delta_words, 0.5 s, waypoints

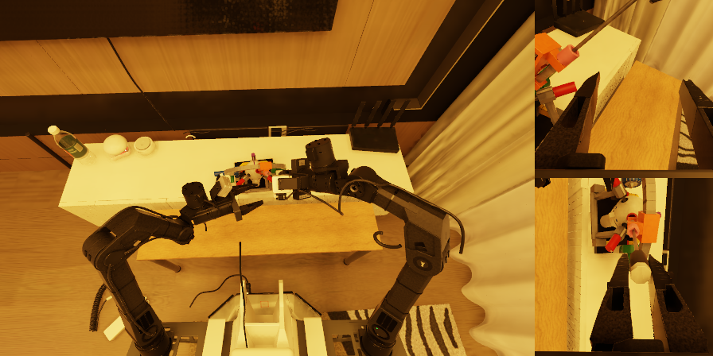R 45 670 341, -58 69 43, -5 -56 82, 13. L -36 728 310, 93 5 37, 37 -24 -90, 60. Camera 982, 0 89 45, 100 0 0

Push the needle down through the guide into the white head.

R left 13 down 27 away 18 ccw 1 tipright 1 close 4 L right 0 close 1
